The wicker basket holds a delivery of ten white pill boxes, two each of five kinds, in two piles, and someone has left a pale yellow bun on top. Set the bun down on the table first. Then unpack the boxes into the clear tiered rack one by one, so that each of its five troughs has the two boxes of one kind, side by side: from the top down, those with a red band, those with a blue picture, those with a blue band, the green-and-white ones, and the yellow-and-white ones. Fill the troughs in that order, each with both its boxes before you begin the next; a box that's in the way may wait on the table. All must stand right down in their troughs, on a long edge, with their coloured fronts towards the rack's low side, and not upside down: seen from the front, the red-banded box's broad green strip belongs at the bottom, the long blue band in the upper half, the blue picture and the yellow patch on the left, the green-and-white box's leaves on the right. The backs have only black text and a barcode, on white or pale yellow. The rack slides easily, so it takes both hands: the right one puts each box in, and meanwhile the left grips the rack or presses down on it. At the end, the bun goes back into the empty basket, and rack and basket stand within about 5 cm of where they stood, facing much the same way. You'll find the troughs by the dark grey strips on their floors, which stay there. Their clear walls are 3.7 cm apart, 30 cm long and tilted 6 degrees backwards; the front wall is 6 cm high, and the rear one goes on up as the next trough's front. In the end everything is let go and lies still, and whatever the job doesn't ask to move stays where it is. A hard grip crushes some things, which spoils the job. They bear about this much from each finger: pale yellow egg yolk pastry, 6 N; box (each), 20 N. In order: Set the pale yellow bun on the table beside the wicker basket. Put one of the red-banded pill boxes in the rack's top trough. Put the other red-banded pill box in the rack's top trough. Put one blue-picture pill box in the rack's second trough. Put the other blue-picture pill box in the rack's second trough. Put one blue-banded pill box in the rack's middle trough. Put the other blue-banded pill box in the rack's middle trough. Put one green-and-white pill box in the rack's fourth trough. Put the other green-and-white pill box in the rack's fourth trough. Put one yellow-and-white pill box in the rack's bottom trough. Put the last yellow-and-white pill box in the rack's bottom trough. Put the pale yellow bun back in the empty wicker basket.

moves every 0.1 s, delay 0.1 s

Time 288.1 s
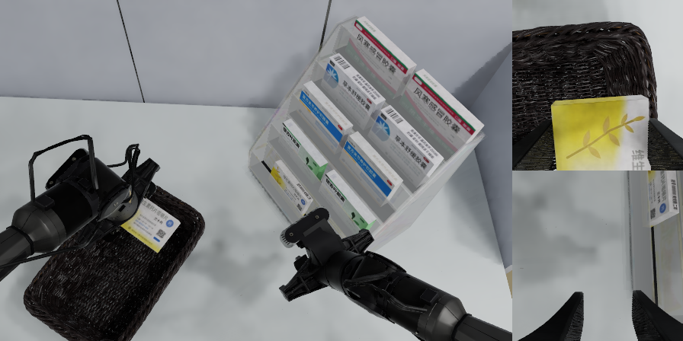C560 R530688314477586545584495554035 L459681329501592539564470570062

R486468503490503512500 L523480503510514493500
R485467502489503513500 L524480503510514493500
R484465502488503514500 L525478504511514492500
R487470501489502512500 L522480503510512493500
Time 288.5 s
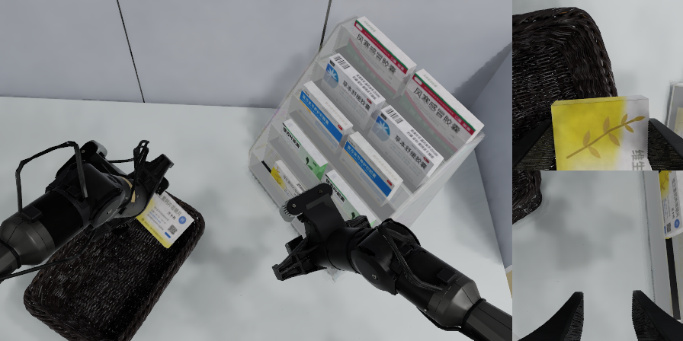C560 R525678315467586538585511551035 L465676330512588546570459559062

R483467501488502514500 L525477503512514492500
R481465501486502516500 L528475504513516491500
R478460502484502518500 L531472505514517490500
R477459501484502518500 L531470505515517490500
